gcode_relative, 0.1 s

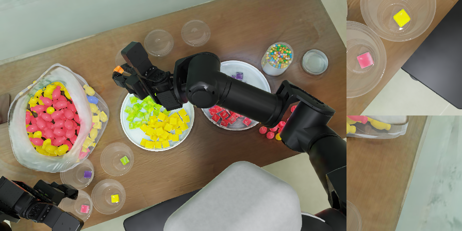R 566 41 126, 66 34 -67, 37 -92 -9, 20. L 263 308 139, -14 -10 -98, -57 82 0, 44. Camera 165 47 1105, 21 -9 -97, -41 -91 0

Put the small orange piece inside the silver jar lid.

T1 G91 G1 X-0.1 Y-18.3 Z5.8 A2.3 B0.1 C-3.6 S13.7
T2 G91 G1 X0.0 Y0.0 Z0.0 A0.0 B0.0 C0.0 S44.9
